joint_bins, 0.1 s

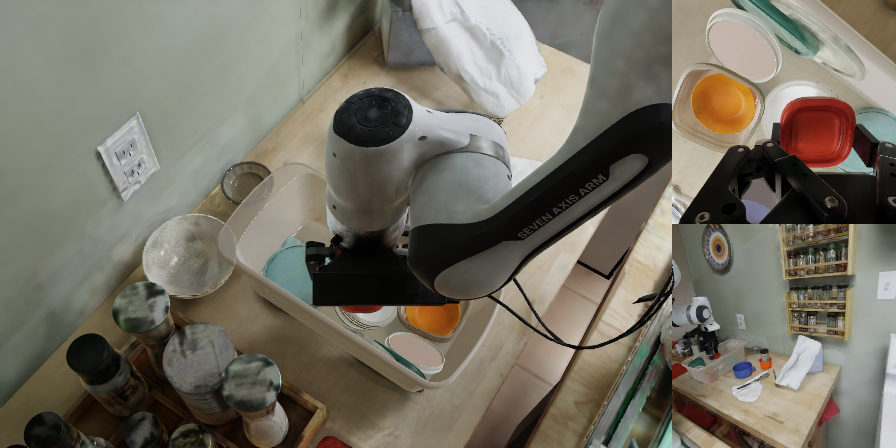R joints 18 8 13 -137 -4 145 86, 430 254 91, 0 0 -100, 81 58 0, 67. Camera 233 581 869, 31 -42 -85, -80 -59 0

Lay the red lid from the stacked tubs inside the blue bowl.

128 122 129 129 130 122 126 147
